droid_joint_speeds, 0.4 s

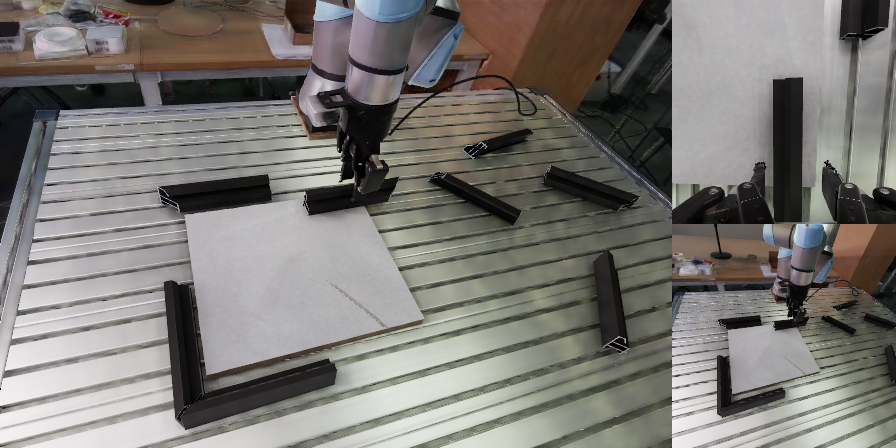R joints 50 -106 152 -136 -90 -132, 281 -58 51, 0 1 -100, -100 -5 0, 48. Camera 744 -295 494, -63 30 -72, 30 95 13

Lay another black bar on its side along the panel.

[0.00, 0.00, 0.00, 0.00, 0.00, 0.00, 0.91]
